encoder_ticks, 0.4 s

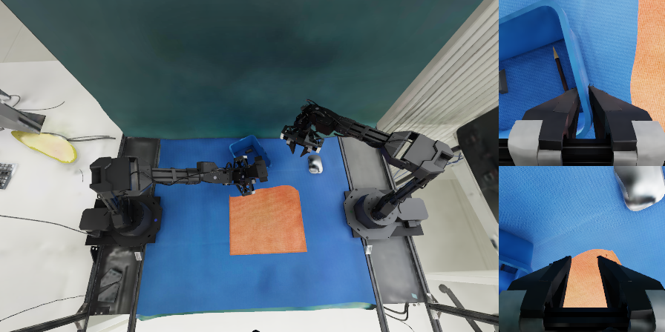R joints -44 7 11 8 77 71, 226 -186 136, -17 2 -99, -47 -88 6, 27. L joints 13 19 17 26 26 -15, 159 -8 62, 32 -46 -83, -95 -20 -26, 6. Camera -176 3 944, 40 0 -92, -3 -100 -2
1553,2133,2175,2137,2929,2857,27,2197,2259,2243,2348,2339,1877,6

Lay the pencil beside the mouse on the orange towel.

1604,2222,2023,2145,2979,3071,20,2197,2259,2243,2348,2339,1877,0
